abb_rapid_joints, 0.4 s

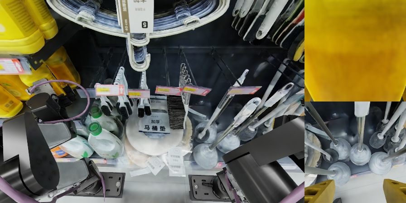R joints -72 65 58 -61 -33 -53, 158 -430 479, 61 -13 -78, -22 -98 -1, 55. L joints 35 73 16 54 -3 0, 296 446 479, 79 62 -5, 62 -79 0, 94. Camera -58 6 862, 63 3 -77, 3 -100 -1
T_ROB_R: MoveAbsJ [-72.2,65.2,57.6,-60.5,-33.1,-53.2], vmax, fine, tool0;
T_ROB_R: g_MoveTo 55.1;
T_ROB_L: MoveAbsJ [34.8,73.1,16.3,54.4,-3.5,0.0], vmax, fine, tool0;
T_ROB_L: g_MoveTo 94.4;

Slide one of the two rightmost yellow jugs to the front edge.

T_ROB_R: g_MoveTo 55.6;
T_ROB_L: MoveAbsJ [35.3,73.4,17.5,54.6,-2.4,0.3], vmax, fine, tool0;
